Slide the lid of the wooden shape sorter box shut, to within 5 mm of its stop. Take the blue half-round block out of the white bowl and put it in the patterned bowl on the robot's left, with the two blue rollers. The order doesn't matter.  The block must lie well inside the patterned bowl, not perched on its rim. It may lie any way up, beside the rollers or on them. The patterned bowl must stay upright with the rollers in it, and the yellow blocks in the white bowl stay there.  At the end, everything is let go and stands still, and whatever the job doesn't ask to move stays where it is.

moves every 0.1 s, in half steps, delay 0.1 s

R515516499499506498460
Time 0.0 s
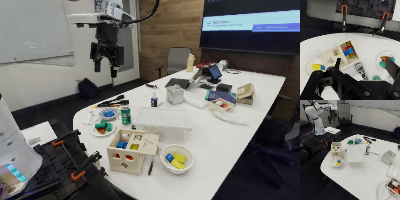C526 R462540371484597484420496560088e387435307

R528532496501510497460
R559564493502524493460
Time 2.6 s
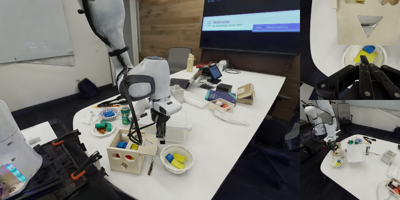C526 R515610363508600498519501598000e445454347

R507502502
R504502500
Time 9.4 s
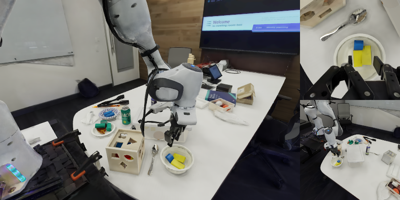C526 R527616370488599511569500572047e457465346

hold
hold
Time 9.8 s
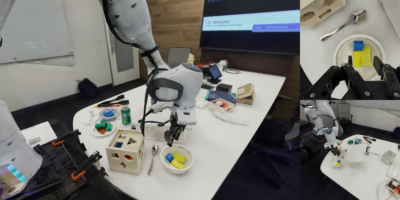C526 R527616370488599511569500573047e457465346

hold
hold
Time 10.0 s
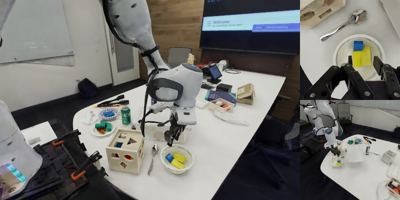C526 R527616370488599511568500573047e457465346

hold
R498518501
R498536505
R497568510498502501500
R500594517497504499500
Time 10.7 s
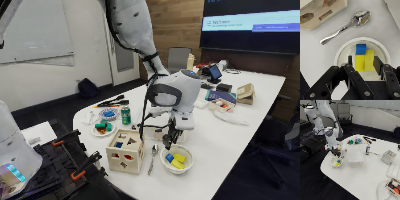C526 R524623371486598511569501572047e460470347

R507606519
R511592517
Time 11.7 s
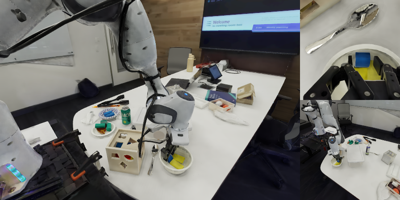C526 R524642373487599510569502572047e466484351

R508508504
R505506502
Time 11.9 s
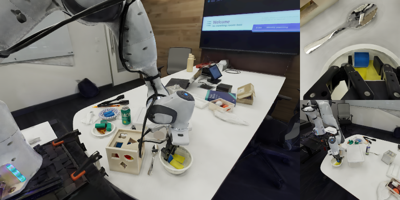C526 R524642374487599511569501572047e466484351

R503504501
hold
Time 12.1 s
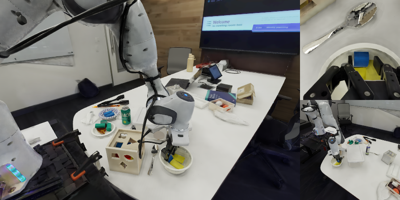C526 R524643374488599511569500572047e467485351

hold
hold
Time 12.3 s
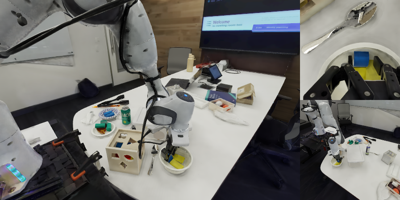C526 R525643374488599511569500572047e467485351

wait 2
R500500500500500500460
R500502500500500500460
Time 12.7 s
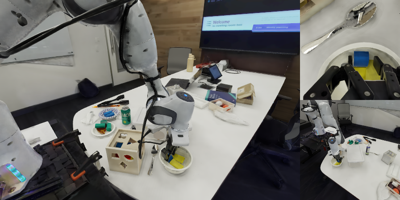C526 R525643374488599511569500572046e467485351

R500502500500500500460
R499502498500500500466
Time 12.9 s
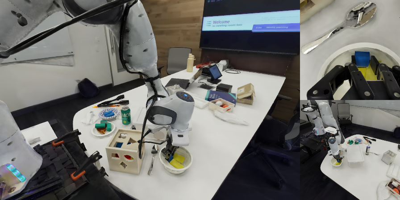C526 R525643374488599511569500572031e467485351

R499502498500500500472
R499502498500500500472
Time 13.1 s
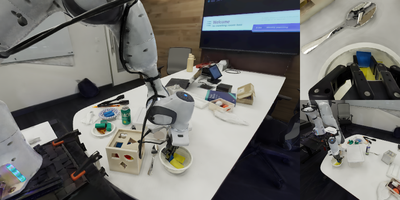C526 R525643374488599511569500572028e467485351

R499496498500500500472
R499488498
R499472498
R499454498
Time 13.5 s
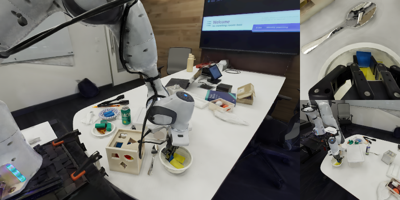C526 R525643374488599511569500572028e467485351

R499422498
R495396498
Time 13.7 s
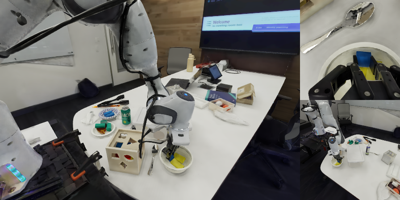C526 R526642375489599512569499572028e467484350

R480358499497496503490
R466330500495490504490
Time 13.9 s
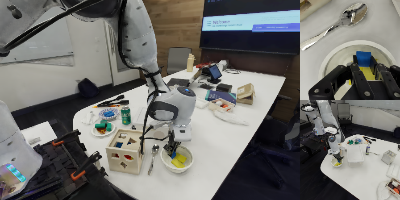C526 R528636376491599513569497572028e465480350

R439322518492466503490
R415328536492446503490
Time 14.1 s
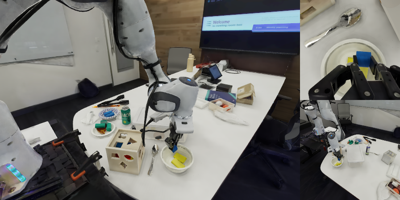C526 R528626377491599513567497574028e461473350

R391364551490430502490
R380400557490424502490
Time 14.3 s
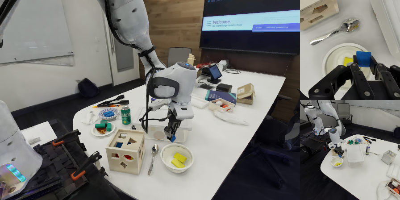C526 R525614382490599512557496582028e455465350

R380438555489420500490
R383464554491420499490
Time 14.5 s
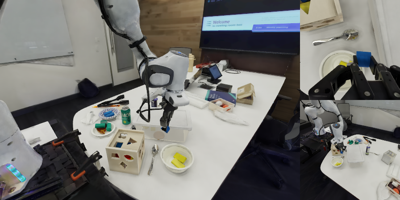C526 R518608388489599508540497592028e449460351

R393478550493418498490
R403484549492418496490
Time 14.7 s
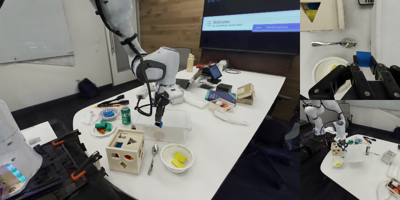C526 R510606395488599505520497598028e446457352

R413484547494418496490
R419484547495420493490
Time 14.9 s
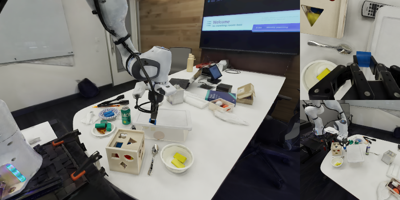C526 R503606400487599502500498600028e443456354

R423484545497420492490
R425484545497420492490
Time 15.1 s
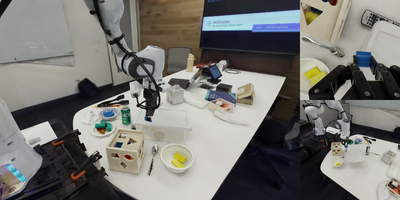C526 R498606405488599500479498598028e442456356

R427484544497418492490
R429484545499418492490
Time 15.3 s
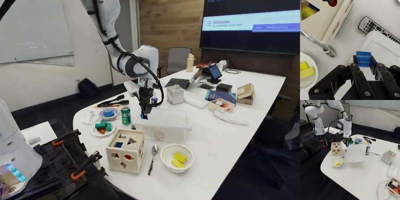C526 R492606410489599498460498592028e440456357

R431484545499418492490
R431486545499418492490
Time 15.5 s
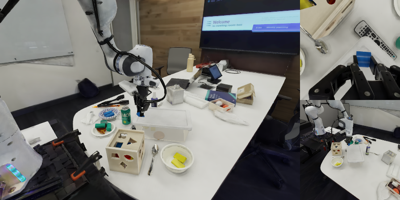C526 R487606416491600497442497582028e439455359

R433486544499418492490
R433486544500418494490
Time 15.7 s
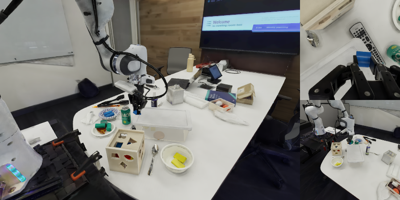C526 R482606421493600496427497568028e437455360

R434486546502418493490
R434488548502418493490
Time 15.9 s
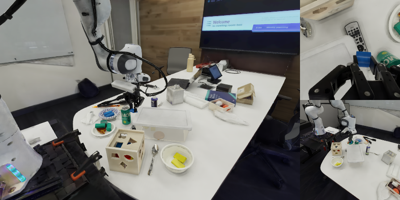C526 R477605426494600496414497551028e436455361

R435490549502418493490
R434492552502418493490
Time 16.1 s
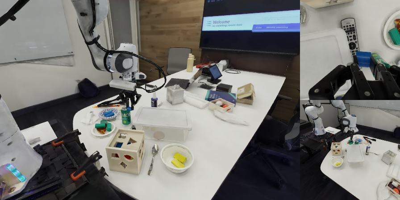C526 R472605430496600496406497533028e435455362

R433496556502418493490
R435498560502418495490
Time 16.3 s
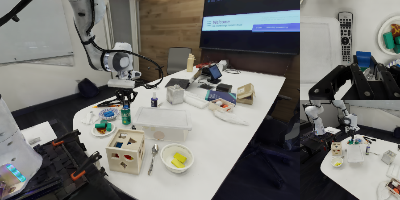C526 R466604435497600497401497513028e434455363

R433502567502418495490
R431504574502418495490
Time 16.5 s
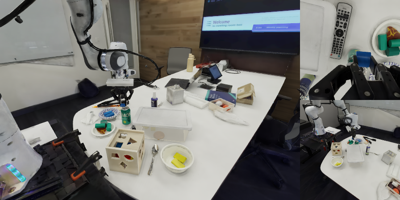C526 R460604440498600497400498492028e433455364

R428510582502418495490
R422514588500418496490
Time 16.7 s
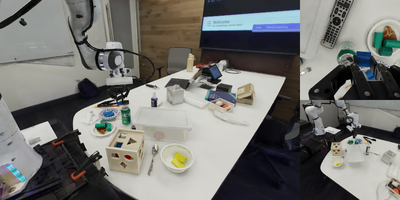C526 R454604446498600499404498472028e432457366

R422518590500424496490
R424522588499432496490
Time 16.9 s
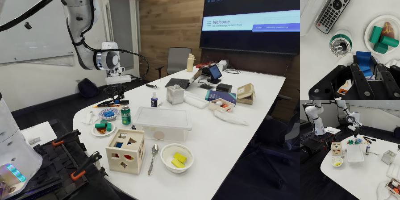C526 R447604453498600501412499453028e432459369

R438526576497448497490
R450526565496460495490
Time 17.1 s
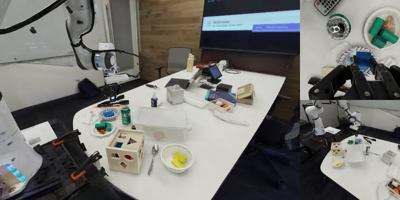C526 R440605459498600502421499439028e432461372

R467524548495474493490
R479520535495486493490
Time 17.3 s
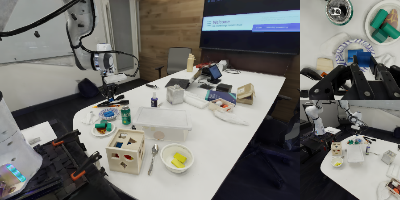C526 R435607465497600502427499432028e431464375

R494514519493492494490
R505508509493494494490
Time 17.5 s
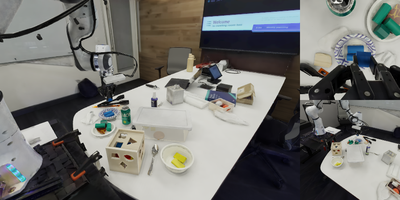C526 R432608467497600502429499430028e431466378

R511504500495496491490
R511500496495496491490
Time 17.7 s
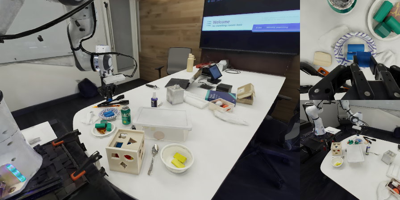C526 R432609469497600502429499430028e431467378

R511500494495496491490
R511500494495496491490
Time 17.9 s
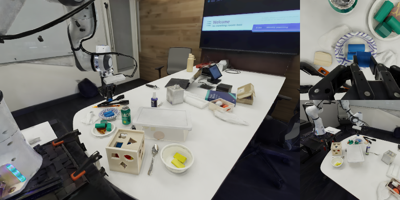C526 R432609469497600502429499429028e431467379

R509500495495498493490
R506500498496500495490
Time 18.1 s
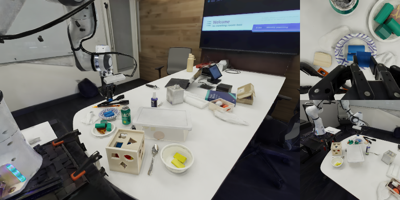C526 R433609468498600501431499428028e431468379

R506500498
hold
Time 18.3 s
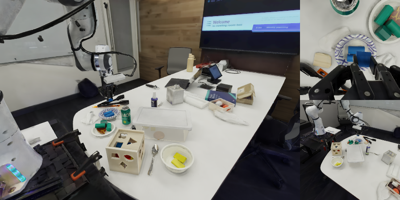C526 R433609468499600500431499428028e430468379

hold
hold
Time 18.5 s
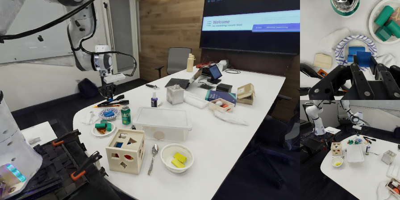C526 R433609468500600500431500428028e430468379

hold
hold
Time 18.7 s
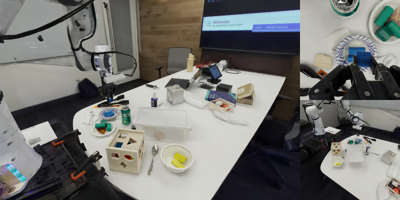C526 R433609468500600499430500428028e430468379

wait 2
R498518501499500498490
R496534501496500495490
R493564505490500491490
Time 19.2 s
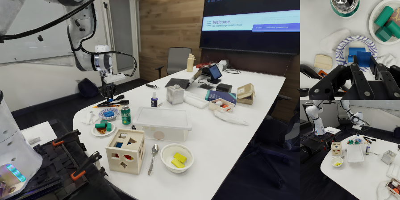C526 R434610468501600499430500428028e430468380

R491588510486500486490
R490606514484500485490
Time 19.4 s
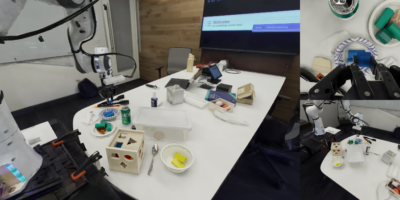C526 R433613467503600496430500428028e429470382

R493616515486500484490
R497612516490500489490
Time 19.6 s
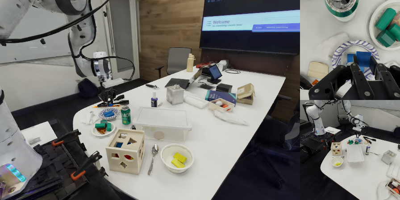C526 R432620467508599492430500428028e426475386

R501606515495500493490
R505590513
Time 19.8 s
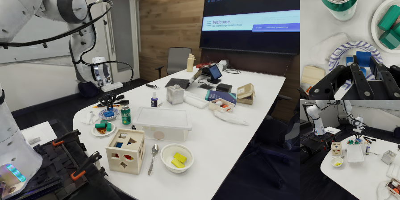C526 R431628467511599489430500428028e424481390

R507576512
R505560513
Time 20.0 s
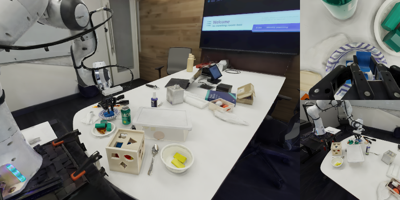C526 R432635467512598487430499428028e424486393

R501548515
R499532515
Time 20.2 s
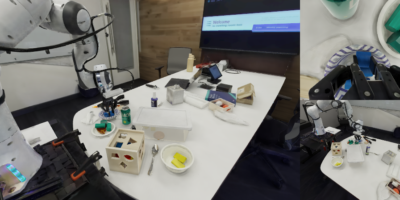C526 R432639467512598487430499428028e424489394

R497520514
R498512511
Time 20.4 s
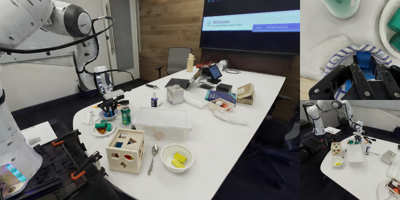C526 R432641468512598487430499428028e424491395

R497508510
R497508510
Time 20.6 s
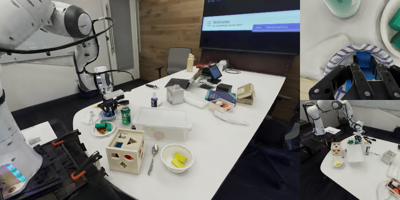C526 R432641468512598487430499428028e424492395

R496508508
R496508506
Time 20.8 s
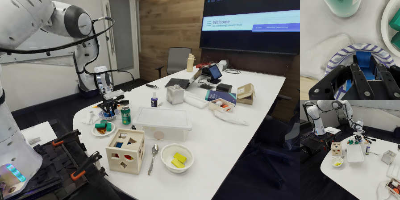C526 R432641468512598488430500428028e424492395

R497506503
R499504503
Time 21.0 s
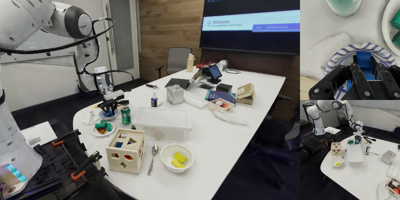C526 R432642469512599488430500428028e424492395

hold
hold
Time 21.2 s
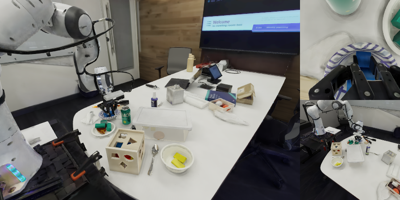C526 R432642469512599489430500428028e424493395

hold
R500498500500500500515
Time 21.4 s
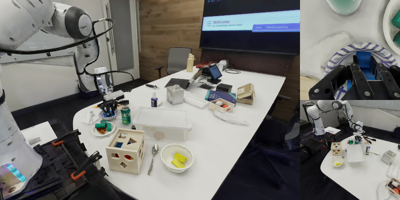C526 R432642469512599489430500428028e424493395

R500498500500500500514
R500500500498500501515
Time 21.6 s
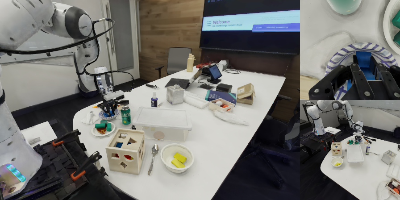C526 R432642469512599489430500428031e424493395

R499500498498500501508
hold
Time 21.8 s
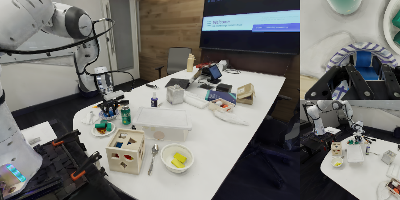C526 R432642469512599489430500428042e424493395

hold
hold
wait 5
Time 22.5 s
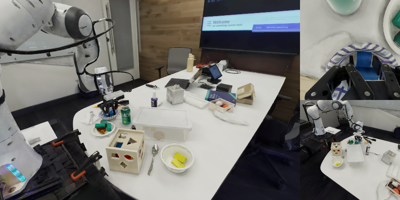C526 R432642469512599489430500428042e424493395

hold
hold
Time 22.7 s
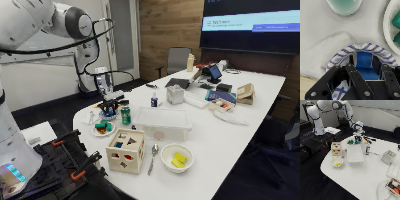C526 R432642469512599488430500428042e424493395

hold
R496490501
